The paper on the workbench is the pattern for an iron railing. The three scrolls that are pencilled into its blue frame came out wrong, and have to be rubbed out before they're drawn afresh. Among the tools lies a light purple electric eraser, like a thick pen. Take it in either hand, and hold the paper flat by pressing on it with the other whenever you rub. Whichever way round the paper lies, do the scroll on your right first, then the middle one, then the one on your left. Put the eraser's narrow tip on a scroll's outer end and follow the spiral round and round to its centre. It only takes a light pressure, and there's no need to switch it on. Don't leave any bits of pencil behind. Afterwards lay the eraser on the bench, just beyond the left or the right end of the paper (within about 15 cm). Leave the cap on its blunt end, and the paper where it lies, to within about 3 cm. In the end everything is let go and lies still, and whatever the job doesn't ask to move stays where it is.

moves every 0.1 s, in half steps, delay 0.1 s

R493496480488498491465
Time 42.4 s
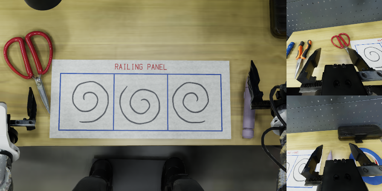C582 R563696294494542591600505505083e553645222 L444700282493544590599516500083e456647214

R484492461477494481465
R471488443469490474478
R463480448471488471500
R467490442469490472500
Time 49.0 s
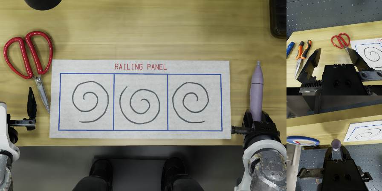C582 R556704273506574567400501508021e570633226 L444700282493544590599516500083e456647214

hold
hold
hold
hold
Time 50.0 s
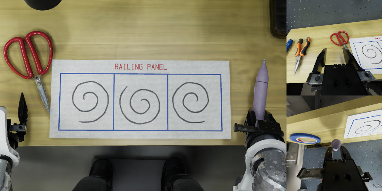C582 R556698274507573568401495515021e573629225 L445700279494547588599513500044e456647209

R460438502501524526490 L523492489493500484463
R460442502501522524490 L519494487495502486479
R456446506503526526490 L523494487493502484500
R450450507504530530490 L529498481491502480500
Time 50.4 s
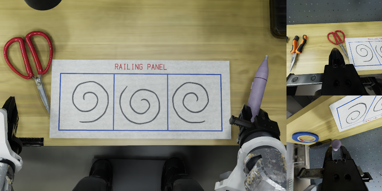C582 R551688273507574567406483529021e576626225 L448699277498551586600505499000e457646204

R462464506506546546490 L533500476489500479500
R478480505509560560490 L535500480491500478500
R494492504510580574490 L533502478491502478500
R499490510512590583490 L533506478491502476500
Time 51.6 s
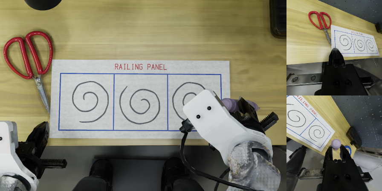C582 R543684274505576565571451551021e554646205 L462704266522563574595469498000e459646198

R500490494517560561490 L509526490489500479500
R493492480522530539490 L508528492489500479500
R475490477529506527490 L504528494491500484500
R459486486533502528490 L500526496496498492500
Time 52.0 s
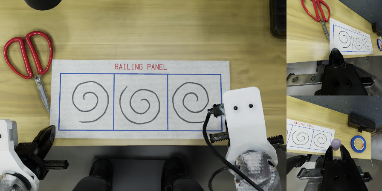C582 R543685270503573568596479518021e541647198 L465708265530565570591458500000e459646201

R468482498527500519490 L498518494
R472490495523500517490 L498514496
R474494493521500517490 L500512498
R471500489521500519490 L502512500
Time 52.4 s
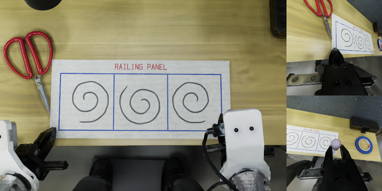C582 R539685268497564577598487515021e538645191 L464711265531565569590456501000e458647204

R478496495515500515490 L502510498
R480496499515500513490 L502510494
R484498497513500513490 L502508492
R482502495515500513490 L502508492
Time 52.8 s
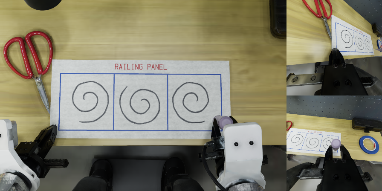C582 R537686267492558581599493514021e537643188 L464711266531563571590456500000e459647206

R484504493515500513490 L502508492
R482504493515502513490 L501508490
R486500495511502511490 L502508492
R488496497506502508490 L502506492
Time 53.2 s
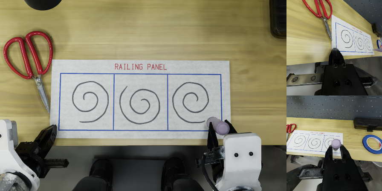C582 R535688266489552585599498514021e537643187 L464711266531563571590456500000e459647206

R492492498504500506490 L502508492
R490492499 L502506492
R490492499 L502508492
R492492500 L502508492
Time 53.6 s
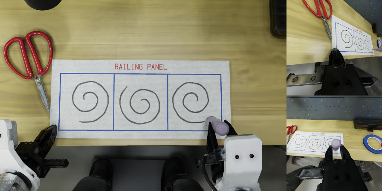C582 R535688266489551585599499513021e537643187 L464711266531563571590456500000e459647206

R492494500 L502508492
R494494502 L502506492
R496496500 L502506492
L502506492
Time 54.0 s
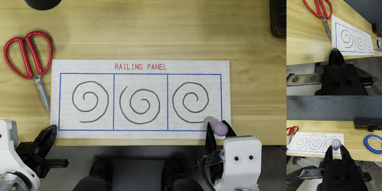C582 R535688266489550586599500513021e537643186 L464711266531563571590456500000e459647206

L502506492
L502506492
L502506492
R500510498 L502506492
R498520498 L502506492
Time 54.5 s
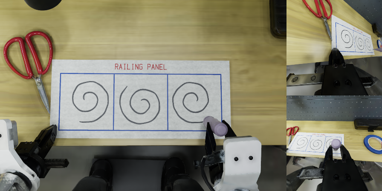C582 R534687266489550586599500513021e537643186 L464711266531563571590456500000e459647206

R498526496 L502508492
R502524496 L502508492
R490514493 L502506492
R475508489 L502506492
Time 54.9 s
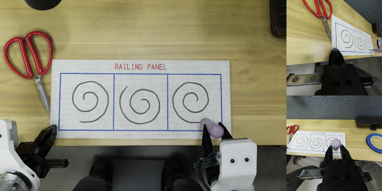C582 R533690265488549586599501514021e536643187 L464711266531563571590456500000e459647206

R464506492 L502506492
R472506495e494498498 L500506492e500500500
R472506497 L502506492
R480506497e504500500 L502506492e500500500
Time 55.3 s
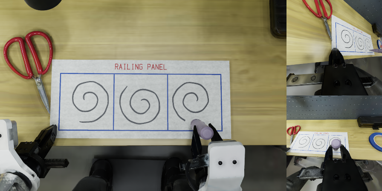C582 R529691264489549586599501512021e534643187 L464711266531563571590456500000e459647206

R472508501 L502506492
R466508506 L502506492
R472508503e496504508 L500506492e500500500
R474508509 L500506492
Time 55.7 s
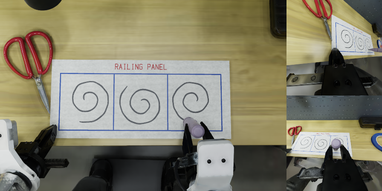C582 R525691265489548587599501512021e534643188 L464711266531563571590456500000e459647206

R473510517 L500506492
R477510513e497508516 L500506492e500500500
R479510515 L500506492
R479510519 L502506492
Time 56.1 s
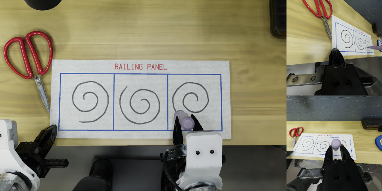C582 R522691269489548587599501512021e533645191 L464711266531563571590456500000e459647206

R479508529 L502506492
R484508533 L502506492
R494508534 L502506492
R504508536 L502506492
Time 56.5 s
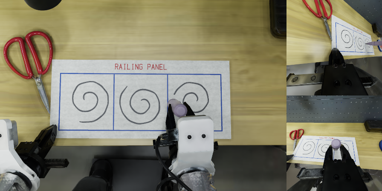C582 R519691274488548587599501513021e533646195 L464711266531563571590456500000e459647206

R514506531 L500506492
R520504531 L502506492
R527504529 L502506492
R529504527 L502506492
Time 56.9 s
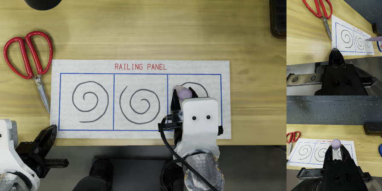C582 R522691281489549586599500513021e534648200 L464711266531563571590456500000e459647206

R535502518 L502506492
R539500512 L502506492
R542500504 L502506492
R544498498 L502506492
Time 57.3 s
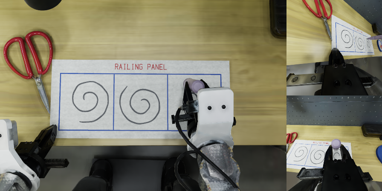C582 R527691283488550586599501514021e537648203 L464711266531563571590456500000e459647206

R542498490 L502506492
R537496482 L502506492
R531496474 L502506492
R527496471 L502506492
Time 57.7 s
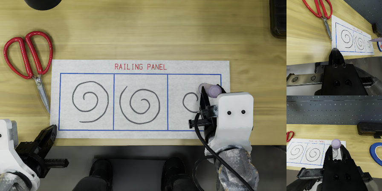C582 R534691280488550586599501513021e540648200 L464711266531563571590456500000e459647206

R516498467 L502508492
R512498465 L500506492
R498500466 L500506492
R488502467 L502506492
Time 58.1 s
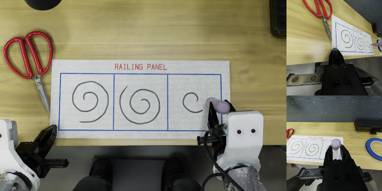C582 R536691274489550586599501512021e540646194 L464711266531563571590456500000e459647206

R475504473 L502506492
R469504476 L500506492
R461506488 L502506492
R460508496 L502506492
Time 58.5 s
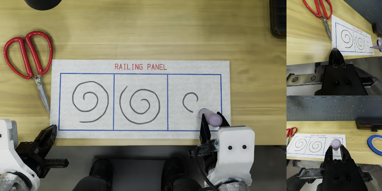C582 R532691269489549586599501512021e538645191 L464711266531563571590456500000e459647206

R458510508 L502506492
R459510516 L502506492
R469508528 L502506492
R480508533496498496490 L502506492
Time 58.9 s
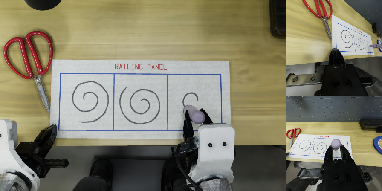C582 R525691272488548587599501512021e535646193 L464711266531563571590456500000e459647206

R500506534496498496490 L502506492
R514504531 L500506492
R525502521 L502506492
R531500512 L502506492
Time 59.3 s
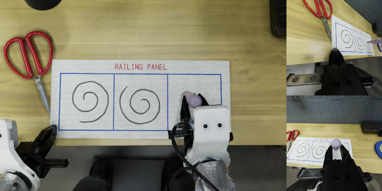C582 R526691278489549586599500513021e535647197 L464711266531563571590456500000e459647206

R532500500 L502506492
R532498494 L502506492
R519498483 L502506492
R509498476 L502506492
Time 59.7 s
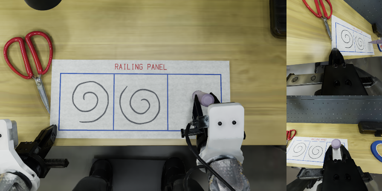C582 R530691277489550586599500513021e537647197 L464711266531563571590456500000e459647206

R501490484 L502506492
R498484496 L502506492
R468468510500488500490 L502506492
R439458513500478498490 L500506492
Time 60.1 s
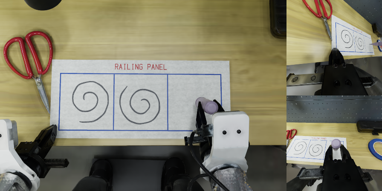C582 R531689275489550586599500513021e537646195 L464711266531563571590456500000e459647206

R419464516500472498490 L502506492
R413476518502474498490 L502506492
R431490513500480498490 L502506492
R433502513500482498490 L502506492
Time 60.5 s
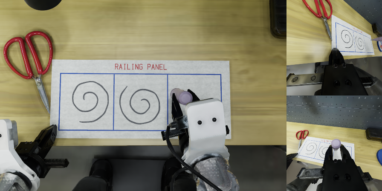C582 R518683278477549584596501526021e536647197 L464711266531563571590456500000e459647206

R436510511498482498490 L502506492
R436514511498484498490 L502506492
R458510506500488498490 L502508492
R466512506500488498490 L500506492
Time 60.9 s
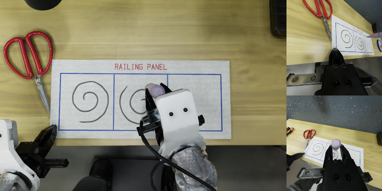C582 R508684279469550581594501535021e534648201 L464711266531563571590456500000e459647206

R470514505502488498490 L502506492
R470516507502488498490 L502506492
R474514505502490498490 L500506492
R478510505502492498490 L502506492
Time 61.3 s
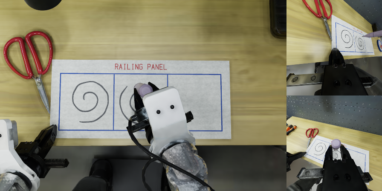C582 R504686280465550579591501540021e534648203 L464711266531563571590456500000e459647206

R480510505500492498490 L502506492
R480508505502492500490 L502506492
R480508505502492500490 L502508492
R482506505502492500490 L502506492
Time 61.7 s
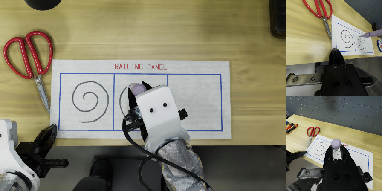C582 R501689280462550578590500544021e533649206 L464711266531563571590456500000e459647206

R486502505 L502506492
R490498504 L502506492
R492498502 L502506492
R494496504 L502506492
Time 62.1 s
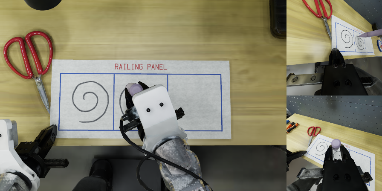C582 R500690281461550577589500545021e533649207 L464711266531563571590456500000e459647206

R494496504 L502506492
R494496504 L502506492
R496498502 L500506492
L502506492
L502506492
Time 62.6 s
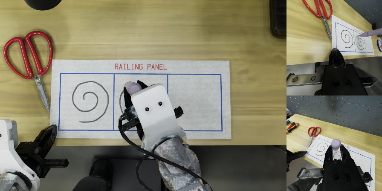C582 R499689281460549577589500546021e533649207 L464711266531563571590456500000e459647206

L500506492
L502508492
R500510502 L502506492
R500520502 L502506492
R492518490 L502506492
R483508481 L502506492
R480504467 L502506492
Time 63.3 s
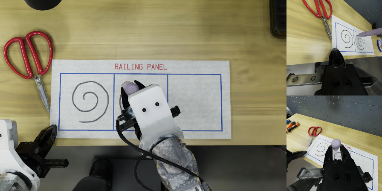C582 R498691281459548578589500547021e533649208 L464711266531563571590456500000e459647206

R482502461 L502506492
R494500456 L502506492
R500500456 L502506492
R506500460 L502506492
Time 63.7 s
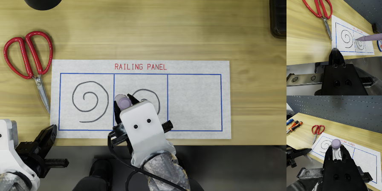C582 R495691274459549577589500546021e532648202 L464711266531563571590456500000e459647206

R512502459 L502506492
R518500463 L502506492
R522500463 L502506492
R529502471 L502508492
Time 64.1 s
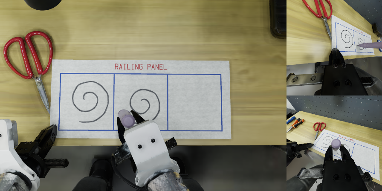C582 R498691268460549577589500546021e534647196 L464711266531563571590456500000e459647206

R533502474 L502506492
R539504482 L502506492
R545504486 L502506492
R546504496 L502506492
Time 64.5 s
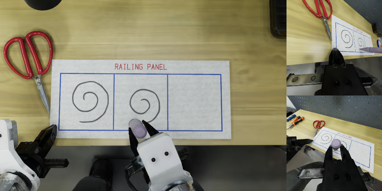C582 R503691264459549577588499547021e537646193 L464711266531563571590456500000e459647206

R548506500 L502506492
R546508508 L502506492
R547508514 L502506492
R543510522 L502506492
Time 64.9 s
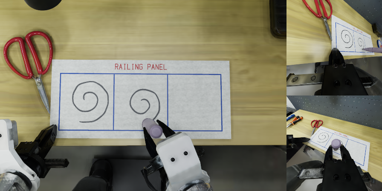C582 R509691265458548577588499548021e540646193 L464711266531563571590456500000e459647206

R535512524 L502506492
R528512531496504500490 L502506492
R524512531494504498490 L502506492
R516512533494504498490 L502506492
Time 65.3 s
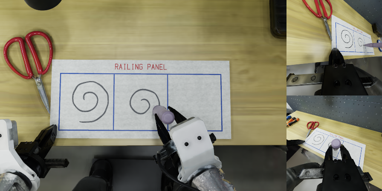C582 R513691271458547578588499548021e542647197 L464711266531563571590456500000e459647206

R510514532494504498490 L502506492
R502514530494504498490 L500506492
R493512526494504500490 L500506492
R485512519494504500490 L502506492
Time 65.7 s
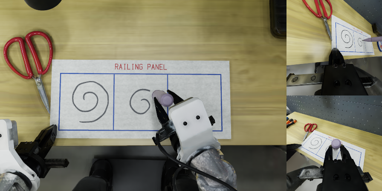C582 R512691278458547578588499548021e541648203 L464711266531563571590456500000e459647206

R479510513494504498490 L502506492
R472510505496504496490 L500506492
R466508498 L502506492
R467506486 L502508492
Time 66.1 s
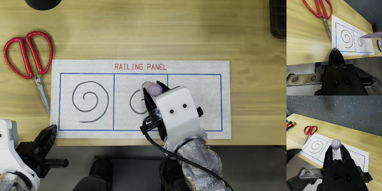C582 R507691281460548578589500546021e538649206 L464711266531563571590456500000e459647206

R469504480 L502506492
R474502469 L502506492
R480500463 L500506492
R492500458 L502506492
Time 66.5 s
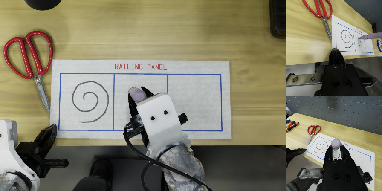C582 R501691278460548578589500546021e535648204 L464711266531563571590456500000e459647206

R500500458 L502506492
R514500461 L500508492
R526500465 L502506492
R535502476 L502506492
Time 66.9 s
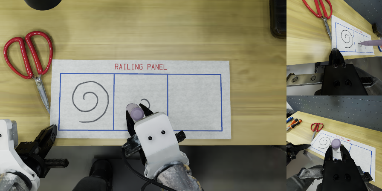C582 R501691271460549577589500546021e536647198 L464711266531563571590456500000e459647206

R541506486 L502506492
R542508504 L502506492
R543510516 L502506492
R533512522 L502506492
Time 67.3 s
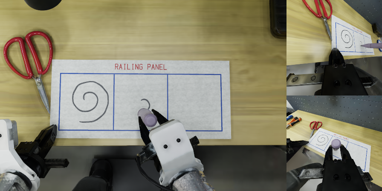C582 R506691270459548577588499548021e539647197 L464711266531563571590456500000e459647206

R523512525 L502506492
R511510523 L502506492
R501510520494502500490 L500506492
R490508506494502500490 L502506492
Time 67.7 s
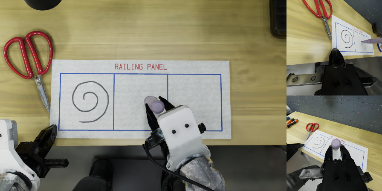C582 R509691275459547578588498547021e540648201 L464711266531563571590456500000e459647206

R482508497494502500490 L502506492
R488494491 L502506492
R496480492 L502506492
R481464489498490498490 L502506492
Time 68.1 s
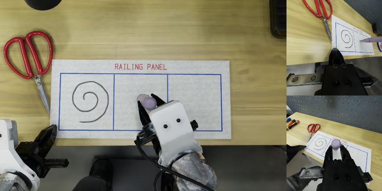C582 R506690275459549577588500547021e538648202 L464711266531563571590456500000e459647206

R457452484500476498490 L502506492
R435464475500470498490 L502506492
R426478470498470498490 L502506492
R441490475498478500490 L502506492
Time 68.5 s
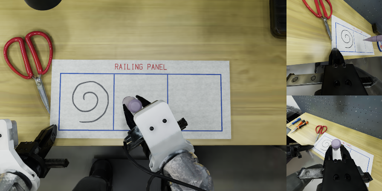C582 R498684273450549571582500558021e538648201 L464711266531563571590456500000e459647206

R443498479500480500490 L502506492
R447506481500482500490 L502506492
R447512481498482500490 L500506492
R461510484498486500490 L500506492
